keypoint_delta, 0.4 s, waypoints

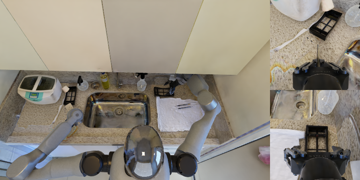R 290 1135 752, -52 85 7, 1 -7 100, 98. L -455 1133 517, -35 82 45, 79 0 62, 8. Camera 1183, 2 83 55, 100 -2 0

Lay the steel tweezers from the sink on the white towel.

R517490456503500517501502483 L547498501509500504518500518
